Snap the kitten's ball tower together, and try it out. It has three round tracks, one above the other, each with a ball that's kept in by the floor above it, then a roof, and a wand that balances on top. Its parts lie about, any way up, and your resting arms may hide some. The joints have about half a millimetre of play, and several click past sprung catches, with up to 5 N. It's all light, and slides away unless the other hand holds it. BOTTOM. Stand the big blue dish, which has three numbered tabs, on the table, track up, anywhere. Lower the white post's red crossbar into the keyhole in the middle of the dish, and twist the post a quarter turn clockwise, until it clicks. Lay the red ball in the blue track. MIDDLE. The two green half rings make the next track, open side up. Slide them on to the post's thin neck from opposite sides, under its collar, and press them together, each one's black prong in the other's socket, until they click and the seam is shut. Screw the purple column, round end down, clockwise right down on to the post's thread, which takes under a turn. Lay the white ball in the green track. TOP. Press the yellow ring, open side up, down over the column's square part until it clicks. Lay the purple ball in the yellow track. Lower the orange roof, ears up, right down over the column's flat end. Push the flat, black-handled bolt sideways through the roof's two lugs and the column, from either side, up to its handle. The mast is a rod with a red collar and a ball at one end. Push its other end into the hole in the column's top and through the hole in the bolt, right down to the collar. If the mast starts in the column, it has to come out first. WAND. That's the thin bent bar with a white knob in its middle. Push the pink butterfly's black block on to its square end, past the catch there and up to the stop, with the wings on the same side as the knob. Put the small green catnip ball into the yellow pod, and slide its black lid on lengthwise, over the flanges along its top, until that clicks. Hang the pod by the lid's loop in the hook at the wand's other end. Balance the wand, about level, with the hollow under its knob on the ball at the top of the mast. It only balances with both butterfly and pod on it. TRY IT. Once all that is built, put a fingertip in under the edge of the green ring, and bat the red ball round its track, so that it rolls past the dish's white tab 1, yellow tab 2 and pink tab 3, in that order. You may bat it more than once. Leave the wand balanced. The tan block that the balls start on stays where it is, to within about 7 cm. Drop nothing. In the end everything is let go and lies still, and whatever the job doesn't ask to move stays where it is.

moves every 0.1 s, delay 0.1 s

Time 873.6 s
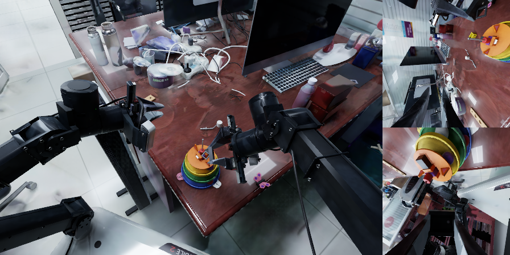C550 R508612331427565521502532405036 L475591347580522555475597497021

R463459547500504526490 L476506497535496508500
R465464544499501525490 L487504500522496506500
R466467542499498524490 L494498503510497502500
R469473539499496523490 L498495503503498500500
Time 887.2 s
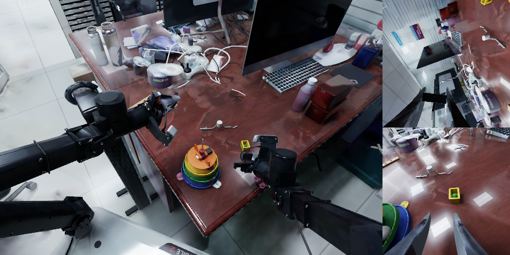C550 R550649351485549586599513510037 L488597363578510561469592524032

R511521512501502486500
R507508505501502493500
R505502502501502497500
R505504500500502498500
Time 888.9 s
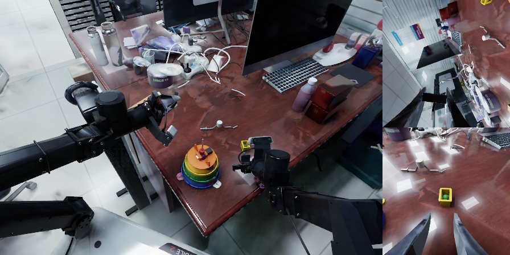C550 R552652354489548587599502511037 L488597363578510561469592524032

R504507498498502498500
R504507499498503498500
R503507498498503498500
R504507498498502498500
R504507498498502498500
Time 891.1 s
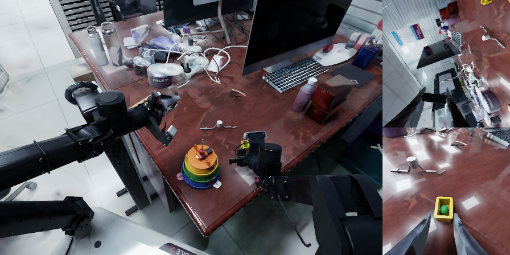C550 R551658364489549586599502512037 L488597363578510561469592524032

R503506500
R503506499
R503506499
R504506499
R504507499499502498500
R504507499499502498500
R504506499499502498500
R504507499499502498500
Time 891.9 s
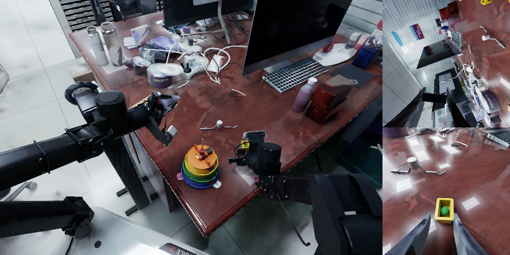C550 R551658364489549587599502512037 L488597363578510561469592524032

R504507499499502498500
R504507498498502499500
R504507498498502499500
R504508498498503498500
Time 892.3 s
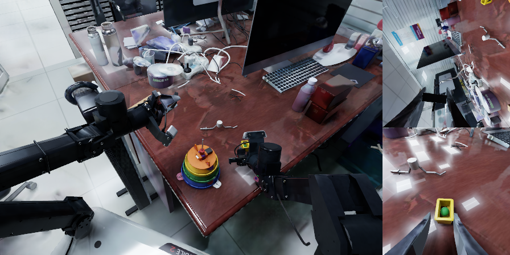C550 R551658364488548587599502512037 L488597363578510561469592524032

R504508498498503498500
R504508498498503498500
R504507498498503498500
R504508498498502498500
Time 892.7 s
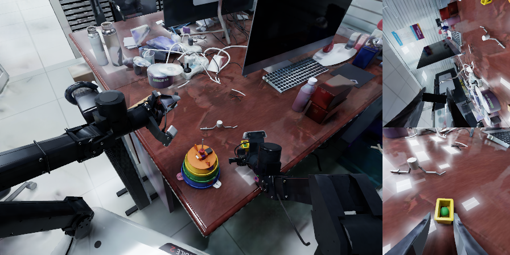C550 R551658364489548587599502512037 L488597363578510561469592524032

R504508498498502498500
R504507498498502499500
R504507498498502499500
R504508498498503498500
R504508498498503498500
R504508498498503498500
R504508498498502498500
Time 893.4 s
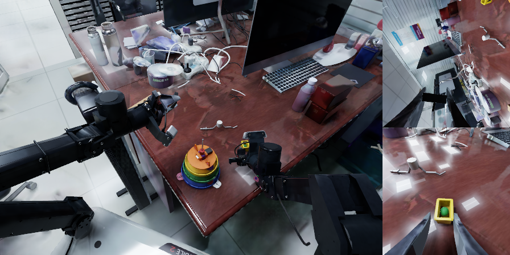C550 R551658364489548587599502512037 L488597363578510561469592524032

R504507498498502498500
R505510498498503498500
R506513497497504498500
R506513497497504498500
R506510497498504498500
R505509497498503498500
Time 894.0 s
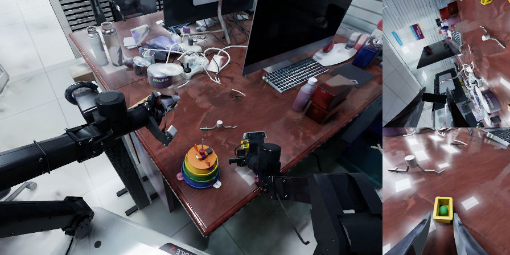C550 R551659364490549586599501511037 L488597363578510561469592524032

R504508498498503498500
R504508498498503498500
R504508498498503498500
R504508498498503498500
R504508498498503498500
R503506498
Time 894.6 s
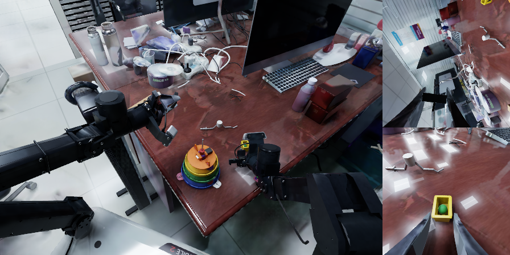C550 R552659364491550586600501510037 L488597363578510561469592524032

R503506498
R503505498
R503505498
R502506498
R502506498
R503505498
R503505498
R503506498
R503506498
R503505498
R503505498
R503505498
R503505498
R503505498
R502505499
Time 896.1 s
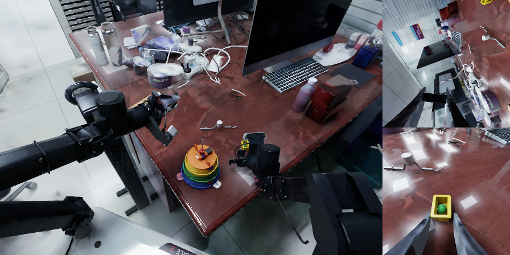C550 R552660363492550586600500509037 L488597363578510561469592524033

R501504499
R501503499
R500503499499500500463
R500502499499500500463
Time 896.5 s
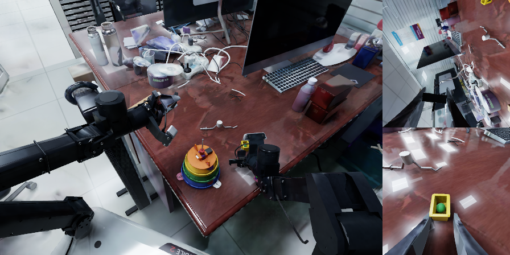C550 R552660364493550586600500508023 L488597363578510561469592524033

R500503499499500500477
R500503499499500500479
R500503499499500500479
R500503499499500500479
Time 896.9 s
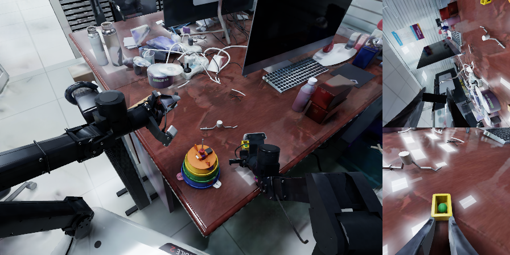C550 R552660364493550586600500508022 L488597363578510561469592524033

R500503499
R500503499
R500502499
R500502499
R500502499
R500502499
R500502499
R500502499
R500502499
R500502499
R500502499
R500502499
R500502499
R500502499
R500502499
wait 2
R501489498499501499490 L499503497490501496490
R503478498499502499490 L498505493481502491490
R502464497497498496490 L502506492472502487490
R500451501498494495490 L507506495468502486490
R498444501496484491490 L509507497464501485490
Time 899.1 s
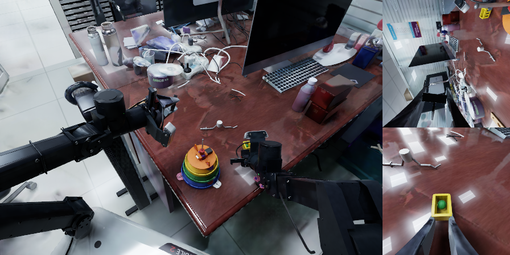C550 R553653361493557582599497510022 L488598361581516557482598498033

R497448497492478489490 L510510498462501485490
R495453493489470488490 L512510498459499485490
R494456492488466489490 L513510498457498485490
R493460490490463493490 L514510498454497485490
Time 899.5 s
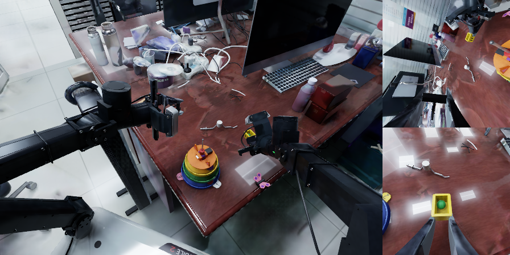C550 R552636360477571567590489542022 L492601362584527548499588452033

R492465489491461496490 L515511497452496485490
R492474487494463501490 L516511497449494486490
R492477488498465504490 L517512498446492486490
R493492491501472506490 L518512498443490488490
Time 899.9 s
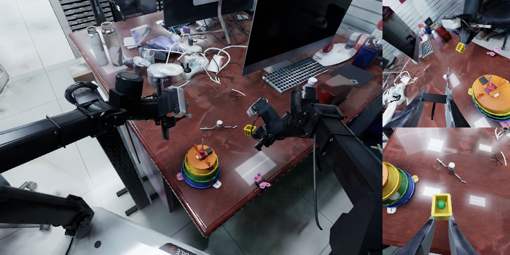C550 R550627357453578542564497577022 L498605362586537535517543412032

R493504494504478507490 L518513498442489489490
R495503498505487504490 L519512498441487491490
R497494502506494502490 L520513497439485492490
R497489504506497502490 L520512497439484495490
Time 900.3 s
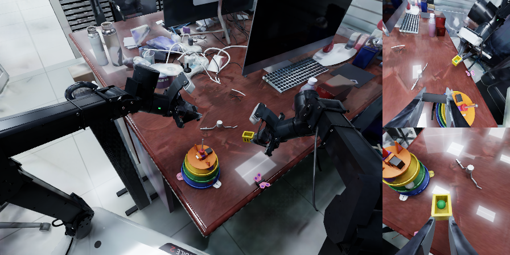C550 R549631355443576531549501587022 L505610363586546520535473410032

R498489504505498502490 L519512497439483497490
R498489504505499501490 L519512497440482499490
R498490505505499501490 L519512496441482501490
R498490505505499501490 L519512495443481503490
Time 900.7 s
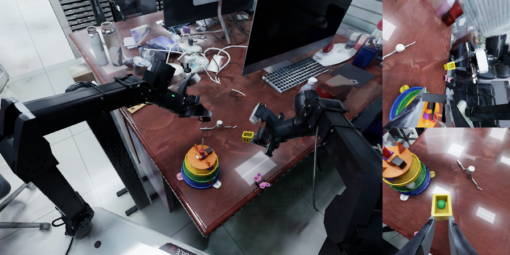C550 R549631354442575531548501587022 L513614365585553503550423461032

R499490505505499501490 L519511495444481504490
R499490505505499501490 L518510495447482506490
R498490505505499501490 L517510495449482507490
R498490505505499501490 L516510494452483508490
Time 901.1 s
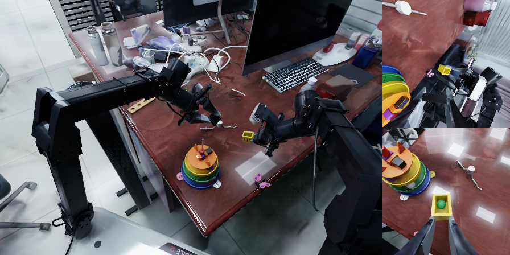C550 R549631354442575531548501587022 L520619365582556489557422526032

R498490505505499501490 L516509494454484509490
R499490505505499501490 L515508494457485510490
R499490505505499501490 L513508493460485510490
R499491504504499501490 L513508493462486511490
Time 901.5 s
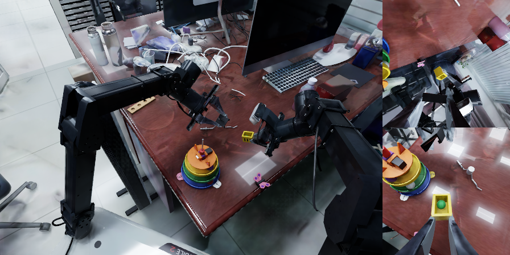C550 R549631354442575531548501588022 L526623365579557477554454571033

R499491504504499501490 L513508493463487511490
R499492504504499501490 L516510491467489510490
R499493503504499501490 L518512489470490509490
R499493503504500501490 L512507490480494506490
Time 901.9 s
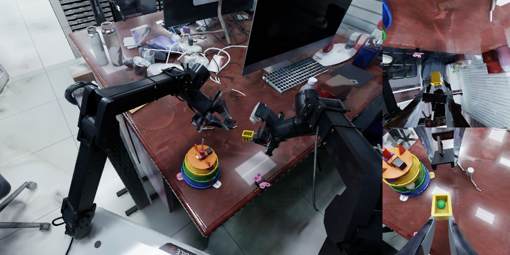C550 R549630355442575532548500588022 L532627364577556468544491589033

R499493503503500501490 L504501493490498503490
R499492504503500500490 L500497496496500500490
R499491503504499500490 L499498496497500500490
R499492503503499500490 L499499496497500500490
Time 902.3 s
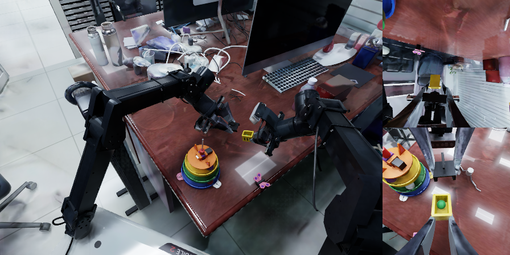C550 R549630355442575532548500588022 L534628363576555466542498591033

R499493503503499500490 L499498496
R499493503503500501490 L499497496
R499494502 L499497496
R499494503503500501490 L499497496
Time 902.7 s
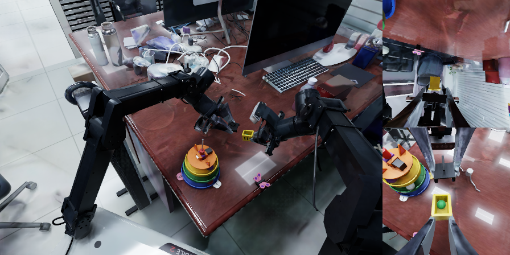C550 R549630355442575532548500588022 L534628363576555466541498591033

R499493503503499500490 L499497496
R499493503504499500490 L499497496
R499493503503499500490 L499497496
R499494503503500501490 L499497496
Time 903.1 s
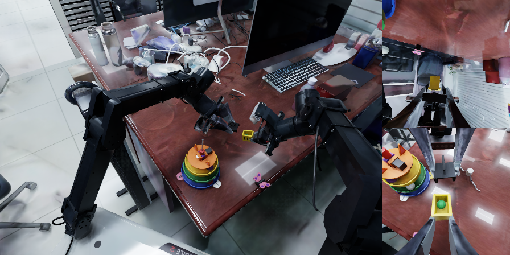C550 R549630355442575532548500588022 L534628363576555466542499591033

R499494503503500501490 L499498497
R499494503503500500490 L499498498
R499493503503499500490
R499493503503499500490
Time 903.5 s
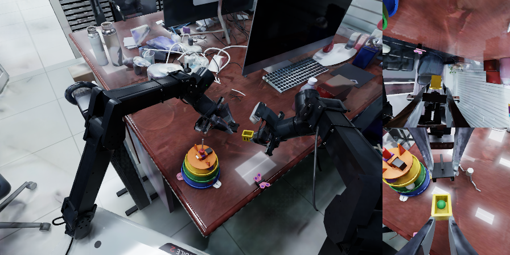C550 R549630355442575532548500588022 L534628362576555465542500591033

R499493503503500500490
R499495503503500501490
R499495503503499500490
R499494503503499500490
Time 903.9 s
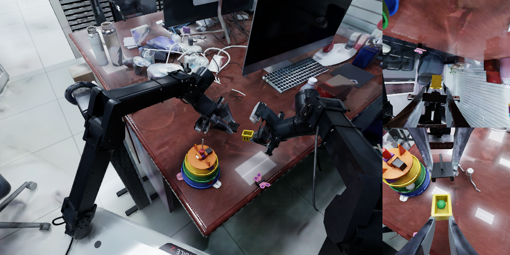C550 R549630355442575532548500588022 L533628362576555465542500591033

R499493503503500501490
R499494503
R500494503503500500490
R499494503503499500490
R500494503503499500490 L488506507502498504490
R500494502503500500490 L477513513504495508490
R499494502 L469519518505494510490
R499494503503500501490 L467520523506495510490
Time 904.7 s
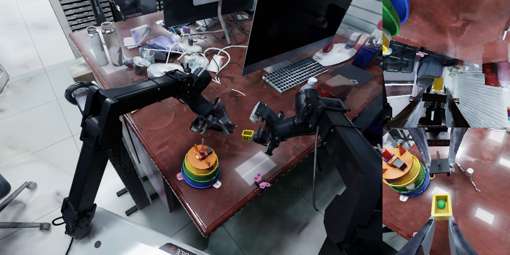C550 R549630355442575532548500588022 L527631365574560469538501592033

R500493503504499500490 L471519519505496509490
R494499507505499503490 L471520517504497509490
R488505511506499506490 L470521518504498509490
R484507514507499508490 L468522519504498509490
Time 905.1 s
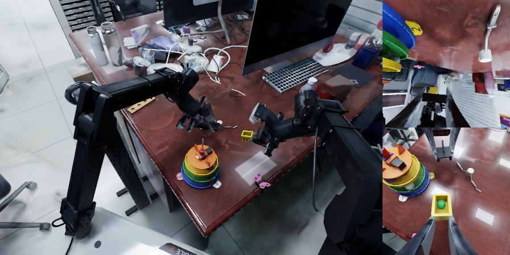C550 R547632356440573533547500588022 L517636371569568474534501594033

R487503513507499507490 L477518514503498507490
R483504516507498508490 L478522513503498508490
R477507521508497509490 L478526515503499509490
R474509521508496510490 L476528516502499510490
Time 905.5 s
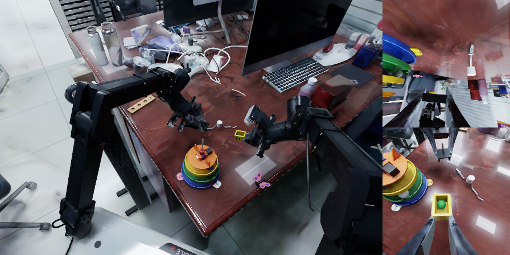C550 R541637360433565535546499589022 L508642376564574478532500595033

R473510522507496510490 L484530512501499508490
R473510523507496510490 L495528507502499506490
R471511524507495511490 L501528504502500505490
R481503517507497508490 L501521504501500504490
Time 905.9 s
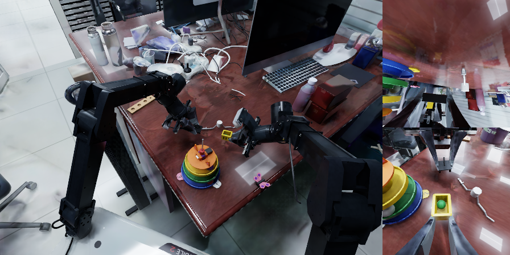C550 R531645367424556534541501591022 L505651379559578480531501595033

R483503516507497507490 L499513504501500503490
R483504516506497507490 L498507503
R480509515505496507490 L498505503
R483504512505497506490 L498506503
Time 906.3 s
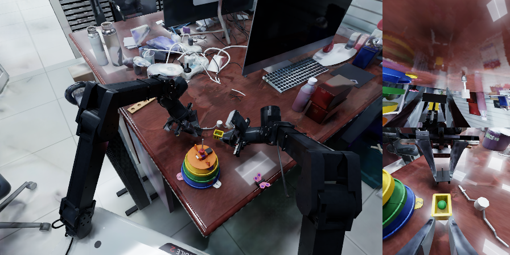C550 R525651371420549533539502592021 L505653379558579479531502595033

R488500511506498504490 L498506503
R491499509505498503490 L498505503
R493499508504498503490 L498505503
R493498506504498502490 L498506502
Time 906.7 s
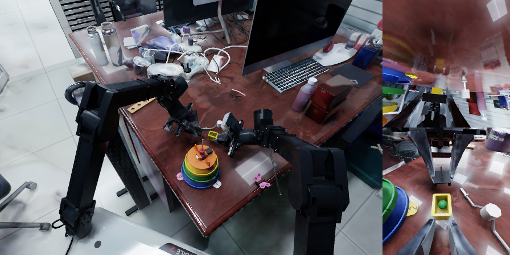C550 R522655374418546532537501593021 L505653379558579479531502595033

R494497506504499502490 L498506502
R494497506504499502490 L498506503
R494498506504499502490 L498505503
R495498506504499502490 L498505502
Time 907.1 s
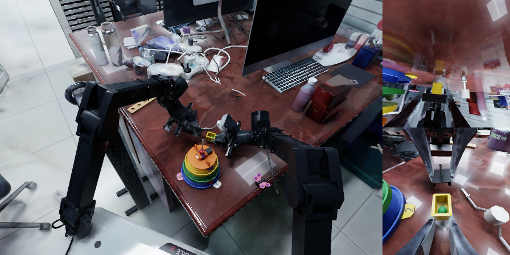C550 R521658374417546532537501593021 L505653379558579479531502595033

R496494505504499502490 L498505502
R497492504504499502490 L498505502
R498491503504499502490 L498505502
R498491503503499501490 L498505503
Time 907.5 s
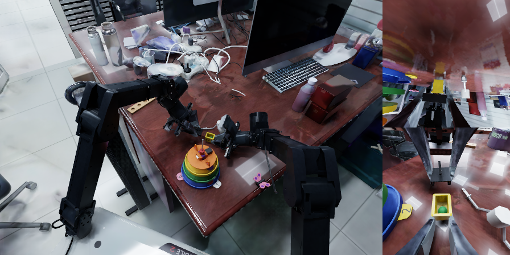C550 R520658375417545533537500593021 L505653379558579480531502595033

R498492503503499501490 L498505502
R498492503503499501490 L499503501
R498492503503499501490 L499502501
R498492503503499501490 L499502501
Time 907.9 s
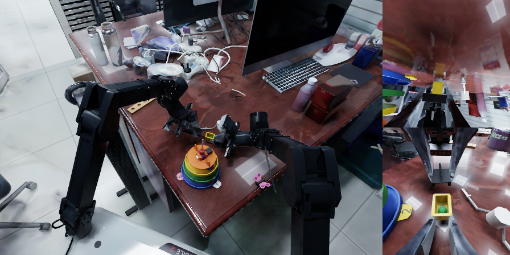C550 R520658375417545533537500593021 L505654379557580480531502595033

R498492502503499501490 L499502501
R498493502503499501490 L499502501
R498493502503499501490 L499502501
R498493502503499501490 L500502501
R498493502503499501490
R498493502503499501490
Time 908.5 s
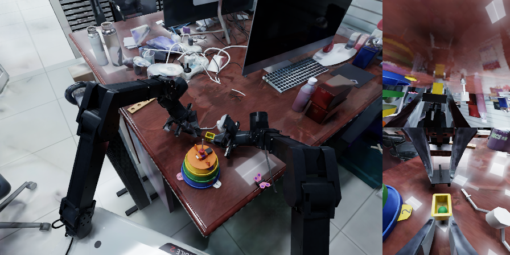C550 R520658375417545532537500593021 L504654379557580480531502595033

R498493502503499501490
R499494502
R500496502
R500496502
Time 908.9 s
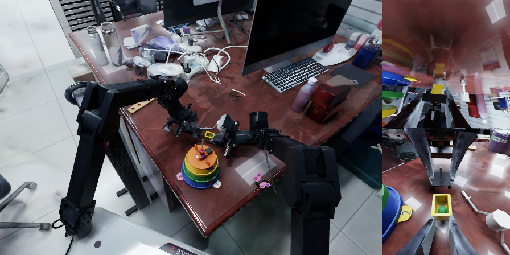C550 R520657375416544533536499593021 L504654380557580480531502595033

R500496501
R500496501
R500496501
R500497501
R500497501
R500496501
R500496501
R500500501
R500503501
R500504501
R500506500
R500507500
R500507501
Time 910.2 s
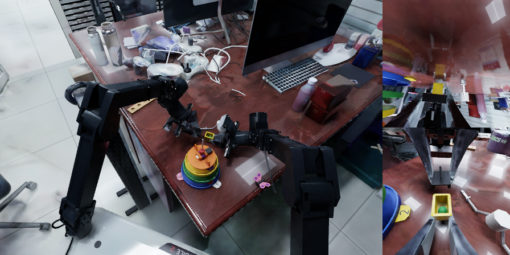C550 R520659376416543533536499593021 L504654380557580480531502595033

R500507500499500499490
R500504500
R500502500
R500502501
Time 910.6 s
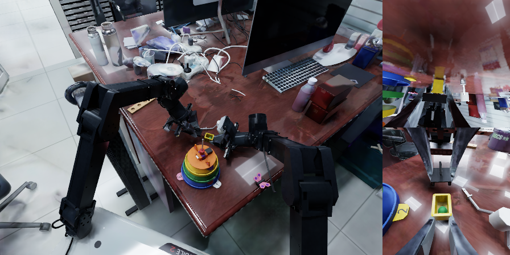C550 R519660376416543532536499593021 L504654380557580480531502595033

R501503501
R501503500
R501502500
R501502500
R501502500
R501502500
R501502500
R501502500
R501502500
R501502500
R501502500
R501502500
R501502500
R501502500
R501502500
R501502500
R501502500
hold
R501502500
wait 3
L502501500
L505503499
L507504498500501501490
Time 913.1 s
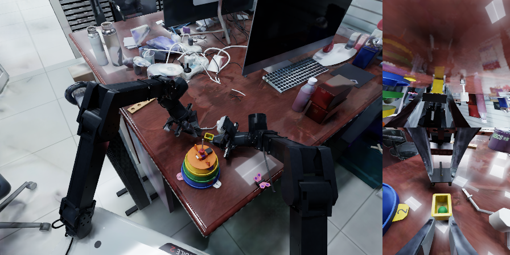C550 R519660376416543532535499593021 L505655380557580480531501595033

L508504498
L505503498
L501502499
hold
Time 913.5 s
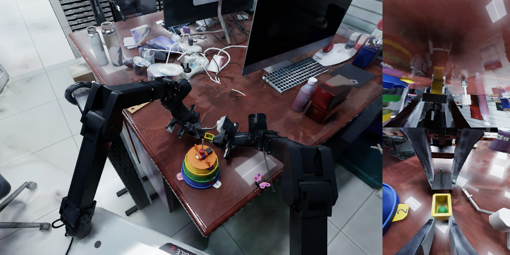C550 R519660376416543532535499593021 L507656379556580480532501595033

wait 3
L502500499
L504500498498500499490
L505501498
L506501497498500498490
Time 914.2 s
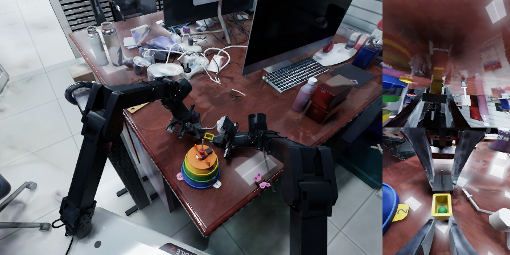C550 R519660376416543532535499593021 L508657379556580479532502595033

L507499496499501497490
L507499496499501497490
L508500495498501497490
L510499495498501497490
